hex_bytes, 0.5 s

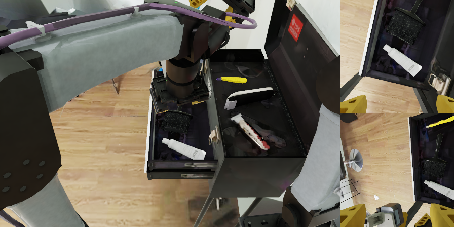R 81 249 477, -52 81 27, 83 55 -9, 60. L 19 402 351, -1 96 28, 96 -6 27, 64. Camera 563, 0 78 62, 100 0 0

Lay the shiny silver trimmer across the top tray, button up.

8037FA8087FF7FA8055D970AA6A94780A7AC75E522
